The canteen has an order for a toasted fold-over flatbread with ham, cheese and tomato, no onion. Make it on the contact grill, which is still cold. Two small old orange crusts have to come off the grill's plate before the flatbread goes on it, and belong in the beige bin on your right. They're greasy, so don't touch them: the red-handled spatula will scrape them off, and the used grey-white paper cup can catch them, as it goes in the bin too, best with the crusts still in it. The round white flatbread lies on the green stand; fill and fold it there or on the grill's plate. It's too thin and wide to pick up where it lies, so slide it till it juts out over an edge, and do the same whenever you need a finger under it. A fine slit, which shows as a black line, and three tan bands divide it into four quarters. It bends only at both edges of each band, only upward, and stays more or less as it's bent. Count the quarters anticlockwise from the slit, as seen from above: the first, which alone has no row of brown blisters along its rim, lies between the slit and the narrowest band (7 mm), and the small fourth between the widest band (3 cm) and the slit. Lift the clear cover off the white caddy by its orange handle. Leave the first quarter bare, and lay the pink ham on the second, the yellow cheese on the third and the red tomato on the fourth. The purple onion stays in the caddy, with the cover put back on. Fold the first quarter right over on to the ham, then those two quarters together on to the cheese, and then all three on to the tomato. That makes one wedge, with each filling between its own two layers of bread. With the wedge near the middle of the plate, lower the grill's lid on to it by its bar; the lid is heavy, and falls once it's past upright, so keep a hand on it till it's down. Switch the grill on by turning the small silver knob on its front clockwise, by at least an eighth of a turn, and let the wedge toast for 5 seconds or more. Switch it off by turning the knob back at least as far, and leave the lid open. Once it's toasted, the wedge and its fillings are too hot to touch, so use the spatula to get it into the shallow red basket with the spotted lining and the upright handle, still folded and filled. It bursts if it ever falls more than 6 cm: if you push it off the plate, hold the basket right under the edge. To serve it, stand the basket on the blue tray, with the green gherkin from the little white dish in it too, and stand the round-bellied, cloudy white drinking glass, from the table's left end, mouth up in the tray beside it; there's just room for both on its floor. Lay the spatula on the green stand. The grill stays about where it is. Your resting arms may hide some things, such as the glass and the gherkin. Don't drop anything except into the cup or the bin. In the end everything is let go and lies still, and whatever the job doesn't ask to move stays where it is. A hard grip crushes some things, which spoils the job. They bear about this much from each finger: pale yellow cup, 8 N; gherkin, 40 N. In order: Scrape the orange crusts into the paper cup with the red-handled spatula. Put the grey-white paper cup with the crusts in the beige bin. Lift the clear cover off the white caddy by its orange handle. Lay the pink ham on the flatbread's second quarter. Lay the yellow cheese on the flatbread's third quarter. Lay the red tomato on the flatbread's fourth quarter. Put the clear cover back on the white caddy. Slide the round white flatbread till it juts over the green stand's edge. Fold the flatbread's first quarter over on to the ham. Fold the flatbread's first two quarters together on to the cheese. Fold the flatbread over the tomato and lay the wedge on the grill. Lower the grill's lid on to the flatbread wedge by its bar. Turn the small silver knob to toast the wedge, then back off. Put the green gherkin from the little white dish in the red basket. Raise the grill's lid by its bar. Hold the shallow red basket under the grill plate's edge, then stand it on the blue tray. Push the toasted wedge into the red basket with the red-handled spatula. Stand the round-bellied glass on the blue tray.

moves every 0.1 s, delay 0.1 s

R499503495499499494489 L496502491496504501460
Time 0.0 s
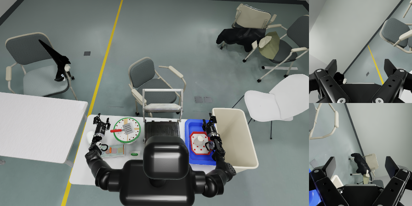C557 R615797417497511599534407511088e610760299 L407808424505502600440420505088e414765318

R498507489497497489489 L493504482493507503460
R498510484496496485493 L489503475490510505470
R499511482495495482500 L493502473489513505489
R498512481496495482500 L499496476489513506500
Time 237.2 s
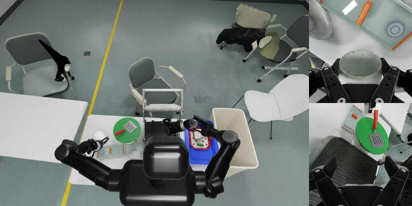C557 R519779374421561505466451580086e607714330 L411827371508585552577462551074e392717314

L526458495512497484490
L526457495511498484490
L527455497510499484490
L528456497509500483490
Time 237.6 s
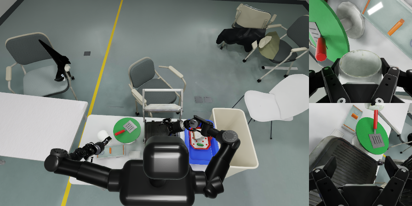C557 R519779374421561505466451580086e607714330 L424810368526573563564438546074e388711301

L530457500507501482490
L531459502506502482490
L533462505504503482490
L535466505502503482490
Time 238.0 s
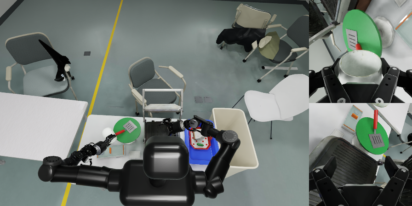C557 R519779374421561505466451580086e607714330 L438794367546560566546421540074e387708294

L534473507500504483490
L533480507498504485490
L523486507499503489490
L526489507498503488490
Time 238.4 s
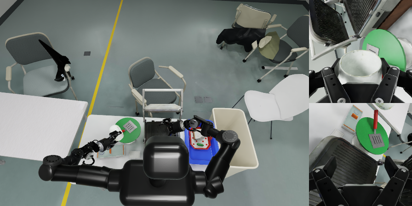C557 R519779374421561505466451580086e607714330 L451786368561550561530414541074e387709296

L531490509496503486490
L526492506497503490490
L525495506496503490490
L531495508493503486490
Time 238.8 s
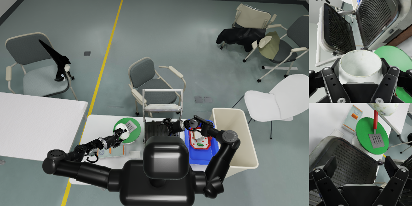C557 R519779374421561505466451580086e607714330 L462783371570544556517413547074e388711303

L525496505495503490490e503511517
L525498504495503490490e503513516
L528505502491502487490
L523502501494502491490
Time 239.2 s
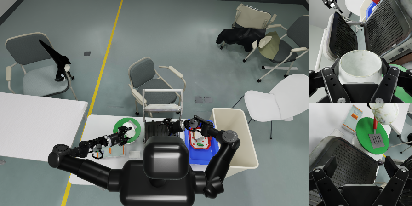C557 R519779374421561505466451580086e607714330 L473781373579536549504417555074e391715312

L525499502494502490490
L531498503492501486490
L524499501495501491490
L525500500494501491490
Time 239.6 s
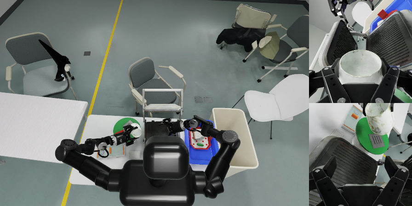C557 R519779374421561505466451580086e607714330 L484781372585529544494422563074e394720320

L531497501492501486490
L524498499495501490490
L524499498495500490490
L529496499493500486490
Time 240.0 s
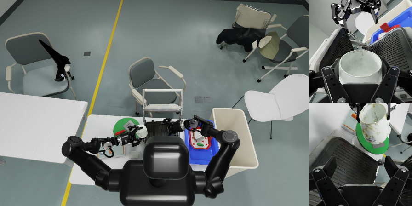C557 R519779374421561505466451580086e607714330 L494780372588520542482431570074e398726325

L524498497494501490490
L520498498496500492490e506519504
L520496499496500491490e506521502
L518502494494500492490
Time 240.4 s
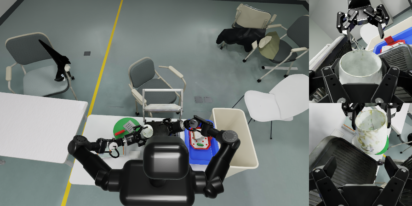C557 R519779374421561505466451580086e607714330 L503778371591510540474439575074e402732329

L515500496496500493490
L510498499498500495490
L507498500498500496490
L507498501498499496490
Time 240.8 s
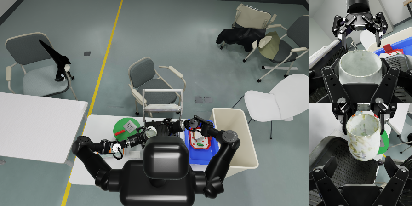C557 R519779374421561505466451580086e607714330 L508778369592506539470445578074e404738330

L507498501499499496490e501512496
L506498501499500497490e500512495
L504503498498500498490
L505501499
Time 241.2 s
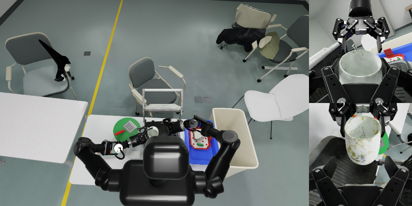C557 R519779374421561505466451580086e607714330 L511777369592502539468448579074e405741329

L505500500499499498490
L504498500499500497490
L501498501
L500499502
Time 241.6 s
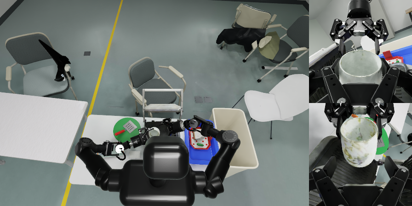C557 R519779374421561505466451580086e607714330 L512777369592501539467450580074e406742330

hold
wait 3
R491508500
R482516500
R486514497
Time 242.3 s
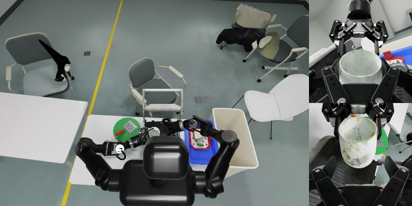C557 R516782375421561506467450580086e605715331 L513777369592501539467450580074e406742330

R487512497
R486513499e485500508
R486514497e484499508
R491507499
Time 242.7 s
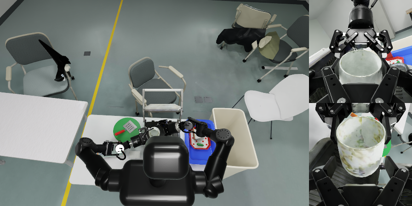C557 R511787374421561505467451580086e601717334 L512777369592500539467450580074e406742330

R492505499
R492506499
R492507498
R494507498
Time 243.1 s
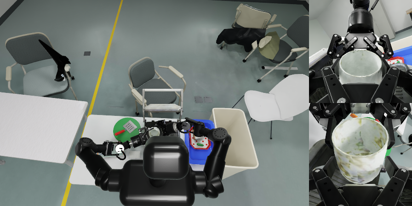C557 R508788374421561505466450580086e597717336 L512777369592500539466450580074e406742330

R494507499e491499504
R494508499e490498504
R493505499
R496502498499500500460
